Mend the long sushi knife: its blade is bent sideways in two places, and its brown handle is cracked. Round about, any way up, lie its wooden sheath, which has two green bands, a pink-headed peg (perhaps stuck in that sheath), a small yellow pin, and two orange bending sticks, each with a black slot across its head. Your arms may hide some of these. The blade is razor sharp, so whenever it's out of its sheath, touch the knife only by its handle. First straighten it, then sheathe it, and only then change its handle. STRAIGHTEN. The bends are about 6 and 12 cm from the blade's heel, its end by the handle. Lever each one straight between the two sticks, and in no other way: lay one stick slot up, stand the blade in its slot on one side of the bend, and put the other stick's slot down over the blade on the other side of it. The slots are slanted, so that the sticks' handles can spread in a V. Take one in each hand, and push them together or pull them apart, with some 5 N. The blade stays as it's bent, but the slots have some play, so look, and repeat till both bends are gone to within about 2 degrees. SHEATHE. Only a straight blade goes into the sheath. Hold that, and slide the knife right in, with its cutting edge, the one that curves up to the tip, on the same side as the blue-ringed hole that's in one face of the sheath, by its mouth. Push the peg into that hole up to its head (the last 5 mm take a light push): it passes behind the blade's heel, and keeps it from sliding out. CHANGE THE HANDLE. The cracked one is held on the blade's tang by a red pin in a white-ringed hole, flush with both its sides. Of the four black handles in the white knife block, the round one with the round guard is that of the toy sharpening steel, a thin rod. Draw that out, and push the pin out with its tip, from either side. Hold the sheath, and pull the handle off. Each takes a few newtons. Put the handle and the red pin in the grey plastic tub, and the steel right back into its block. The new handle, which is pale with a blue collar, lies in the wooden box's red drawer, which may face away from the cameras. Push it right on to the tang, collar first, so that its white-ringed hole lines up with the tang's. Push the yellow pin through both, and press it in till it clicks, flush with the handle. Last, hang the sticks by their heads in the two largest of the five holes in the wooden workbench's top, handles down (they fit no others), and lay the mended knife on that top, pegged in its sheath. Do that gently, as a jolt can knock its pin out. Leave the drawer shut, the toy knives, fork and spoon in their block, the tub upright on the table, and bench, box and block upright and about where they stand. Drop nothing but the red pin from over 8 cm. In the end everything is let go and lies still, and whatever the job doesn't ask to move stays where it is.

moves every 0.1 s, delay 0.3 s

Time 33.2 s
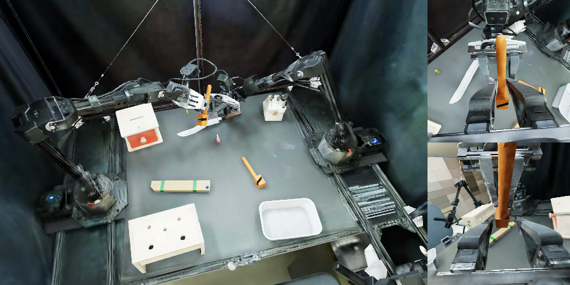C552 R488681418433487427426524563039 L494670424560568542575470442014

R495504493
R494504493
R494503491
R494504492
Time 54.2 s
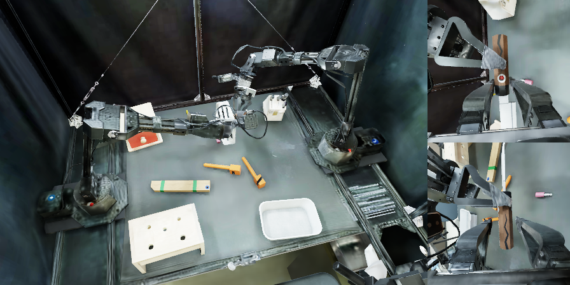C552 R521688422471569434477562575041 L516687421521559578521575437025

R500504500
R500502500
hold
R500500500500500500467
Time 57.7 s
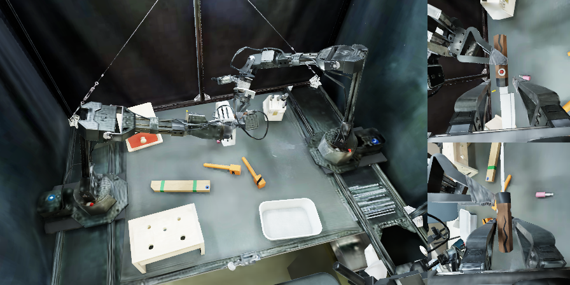C552 R520690421471569433477563574024 L515681415521561577519574436039

R508510496 L488497490486506499500
R517523491 L493503496493502499500
R515519492 L496506498
R515514485503498503490 L498505500
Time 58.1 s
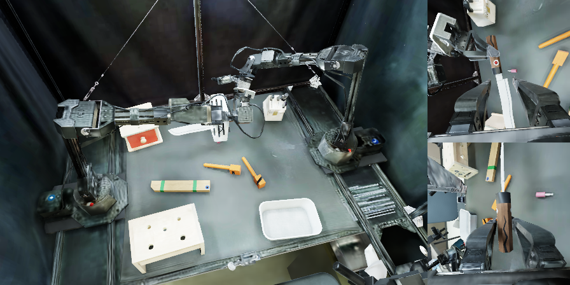C552 R521691421471569433478563574024 L511673407530575559510559420039

R517512478505497504490 L497505500
R516510477505496504490 L498504500
R517510474505495504490 L498503501
R518511472506495505490 L498502501
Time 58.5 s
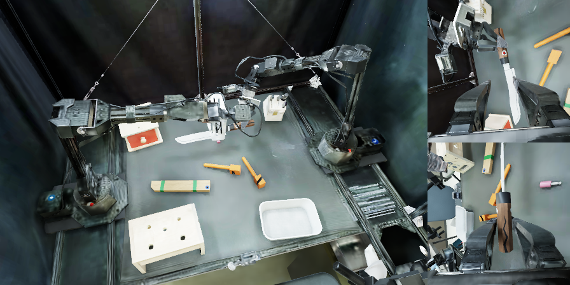C552 R527698417472570434477562575024 L511673406531577556510556418039

R516509474506495505490
R517510473507493505490
R520513473508493506490
R518511475507494505490
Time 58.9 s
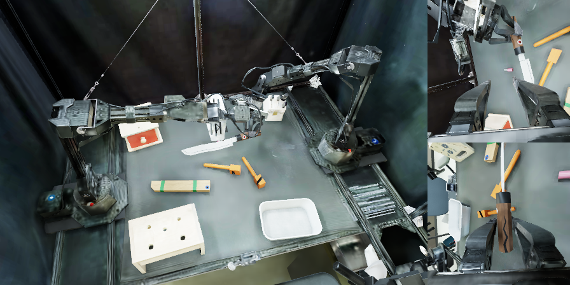C552 R532703409473572436472557577024 L510674406531577556510556418039

R520512475508492506490
R522513475510491507490
R520512477509492505490
R522512478510490506490 L494506494493504501500
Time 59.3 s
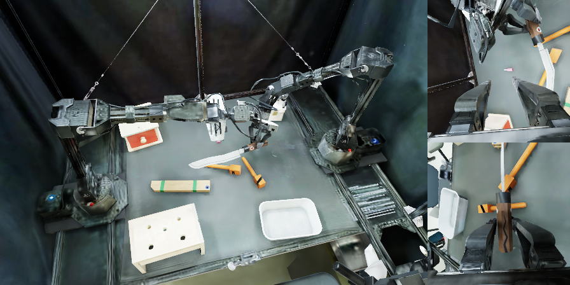C552 R538707400473576441463548579024 L510674406531577556510556418039

R525514480512488508490 L489511487485508501500
R525513483513485509490 L485522484480509500492
R524511489514485509490 L484530484479509500492
R515507496509490506490 L490524488486506500495
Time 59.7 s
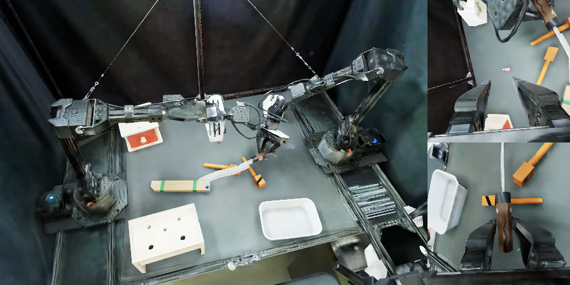C552 R546711391474581448449535579024 L509675404532580551506552415039

R511505501508492505490 L492526489488505499500
R510505504508492504490 L492532486487506499500
R510504506509491505490 L491536487486506500500
R508502508509490505490 L491538489486505500500
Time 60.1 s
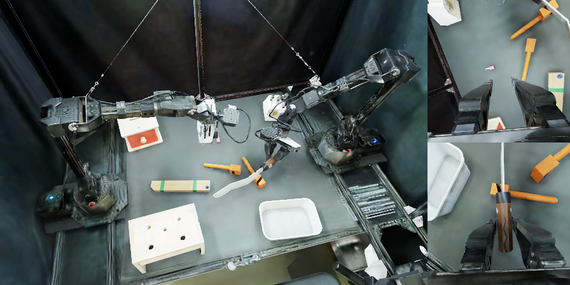C552 R553714387473585455435518574024 L504683400536589530495534406032

R507500511509489506490 L491541489487504501500
R506500513509490505490 L491544489487504501500
R504500512507494503490 L494537491490503501500
R502502508504497501490 L495532493492502501500
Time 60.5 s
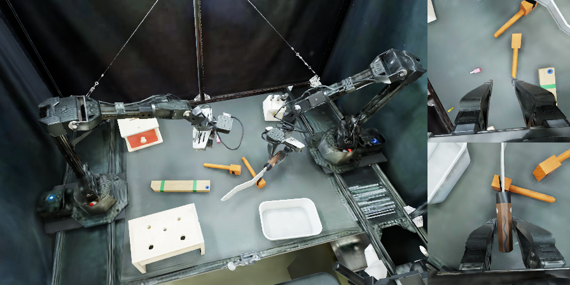C552 R555714389472587460428508569024 L501692396538591516488522403032

R501502504 L496529494493501502500
R501503503 L496528495493501502500
R501503503 L496525495494501502500
R501503503 L497521496495501501500
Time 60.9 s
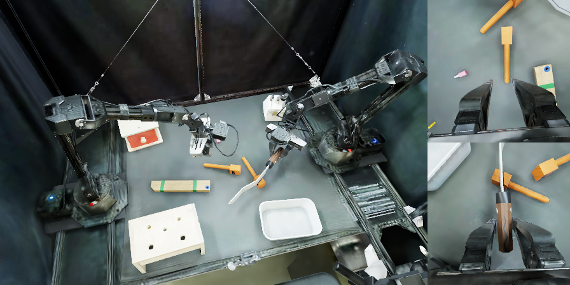C552 R556713391470588464421498562024 L498704393539592503482510402032

R501502502 L498519496496501501500
L498516497496500501500
L497515497497500501500
L497514498497500501500
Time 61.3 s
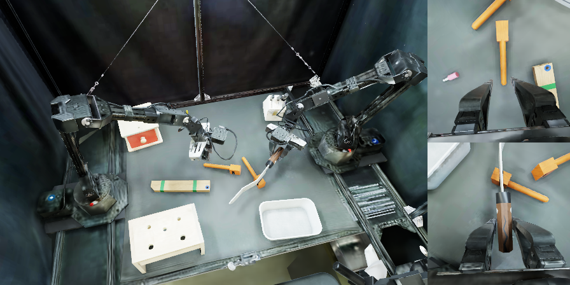C552 R556713392470589465421498561024 L498710392538592497480505402032

L497515498497500502500
L498514498497500502500
L498512498497500502500
L499509499
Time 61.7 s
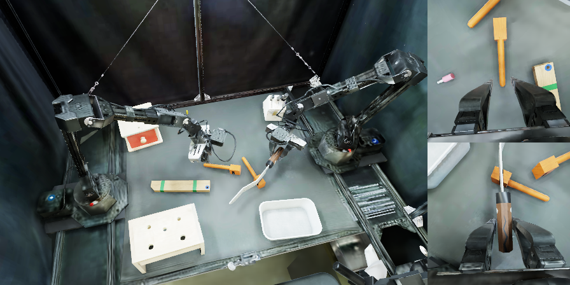C552 R556714392471589465421498561024 L497712391539592495479504402032

L498508499
L498507498
L499507498
L499507498
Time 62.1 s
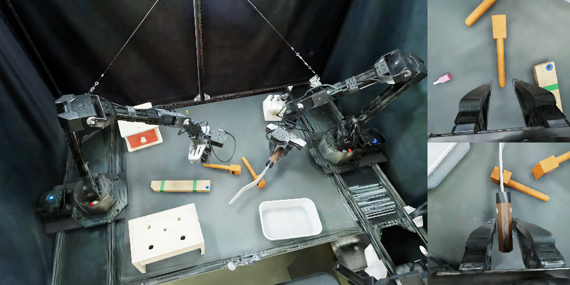C552 R556714392471589465421498561024 L497714391538592494479502402032

L499505499
L499503499
hold
hold
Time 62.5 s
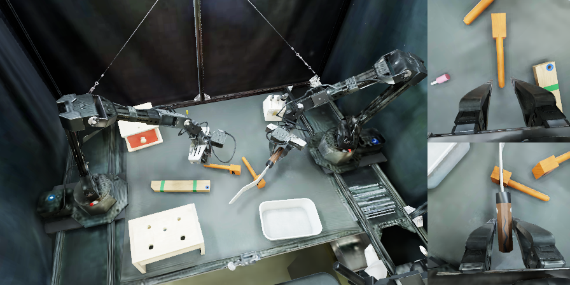C552 R556714392471589465421498561024 L497715391537592493479501402032

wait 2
L502508500
L503517500
L503523499
L503524499
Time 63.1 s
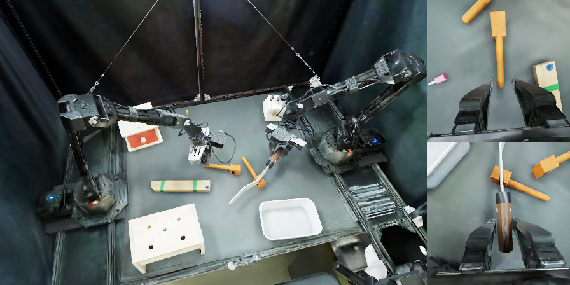C552 R556714392471589465421498561024 L497716391537593492479500402032

L503515498
L502506497
L501502497
L501500498
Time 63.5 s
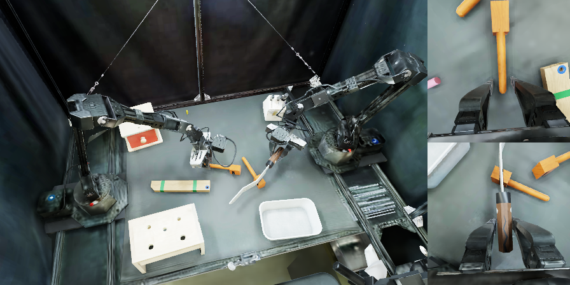C552 R556714392471589465421498561024 L497723391537593492479500402032

R499502499500501502490 L501500497
R499505498500501503490 L501500498
R499507498501502503490 L501500499501501500468
R500507497501502503490 L501500498501500500468
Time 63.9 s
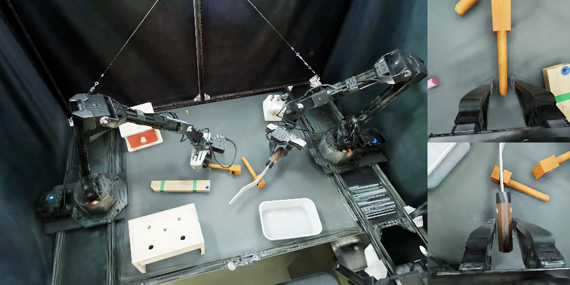C552 R556714392470589465421498561024 L498724391537593492480500402032

R500505497 L501500498500500500483
R501503497 L500500498500500500487
R500501497 L500500499500500500487
R501500497 L500500499500500500487
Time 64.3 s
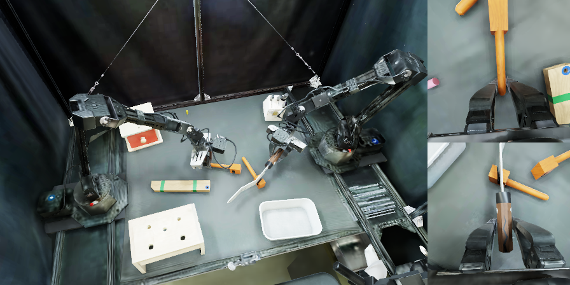C552 R556716392466588466423495564024 L498724391537593493479501402014

R501501497
R501501498
L500485499
L501470498
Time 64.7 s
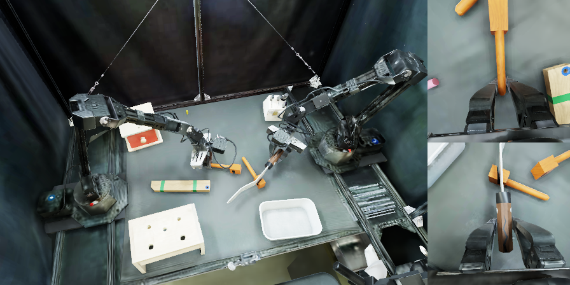C552 R556716392466588467423494564024 L498724391537593493479501402014

L502471500
L509465500502503499490
L511459497502505500490
L513455496502506499490
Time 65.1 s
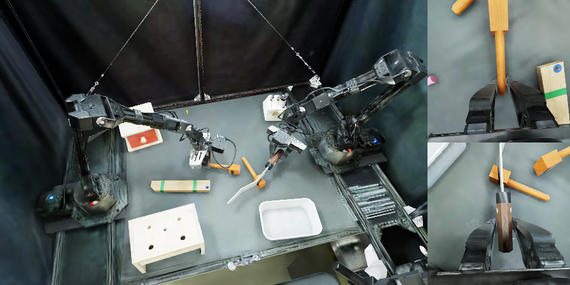C552 R556716392466588466423494563024 L496721390535593492479499402014

L515454492502507499490
L517454491503508500490
L518453490503509500490
L521458484503512501490
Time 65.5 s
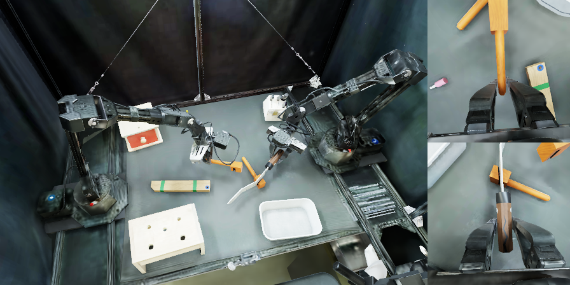C552 R556716392466588466423494563024 L498711387532594490474499404014

L523464482504514502490
L520474484503512502490
L517492486502510502490
L515502491502508502490
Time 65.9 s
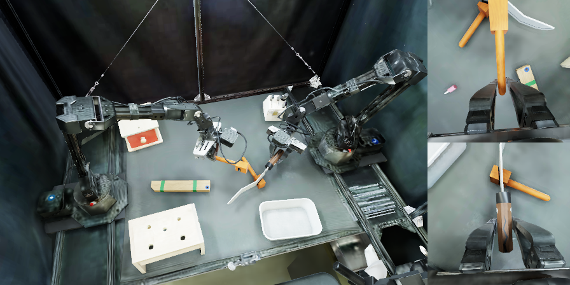C552 R556716392466588466423495563024 L503698382527595489462500408014

L514507493502507501490
L512505494502506500490
L510502497501504500490
L509501500
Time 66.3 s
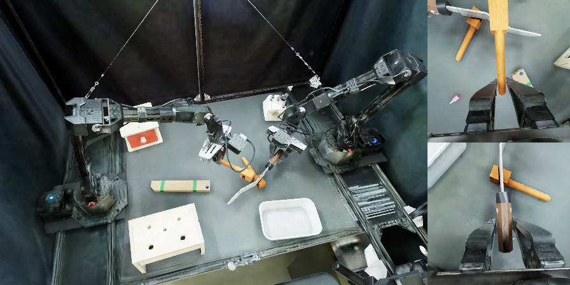C552 R556716392466588466423495563024 L507697376522597488451500413014

L507502503
L506502503
L505502503
L505503502
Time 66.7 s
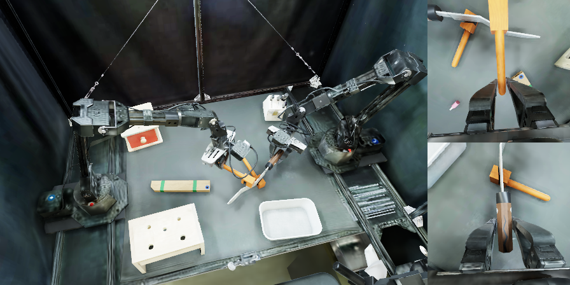C552 R556716392466588466423494563024 L509700374519597487448499415014

L503505502
L502503502
L501501502
hold
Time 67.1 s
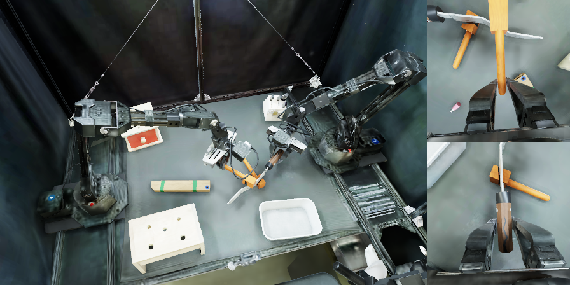C552 R556716392466588466423494563024 L510702374520597488447500415014

L501499501
L502498501
L502498501
L502498501
L502498501
L501499501
L501499501
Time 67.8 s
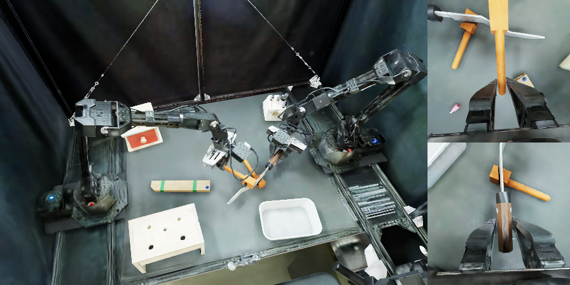C552 R556716392466588466423494563024 L510703374520597488447500415014

L501499502
L501499502
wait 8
R500503500 L499502501500501499490
R500508499 L499506501501502499490
R500507499 L499506502
R501507500 L496509502
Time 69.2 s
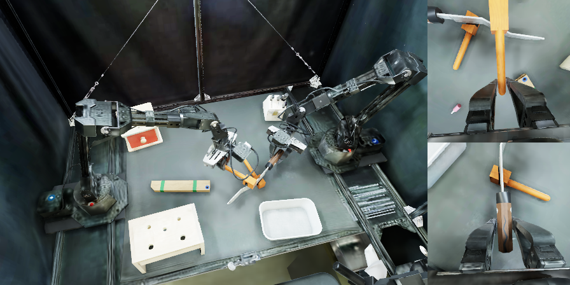C552 R556716392466588466423494563024 L511702374521597488446501416014

R501507499 L496510502500501501490
R501508499 L495510502
R501508499 L495511502500501501490
R501508499 L495511503
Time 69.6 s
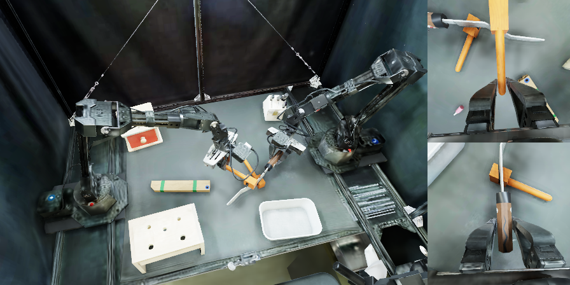C552 R556718392466588466423494563024 L511703374522597488445503417014

R502509499 L496510503500501500490
R502506499 L495509503
R502503500 L495506503
L495505502
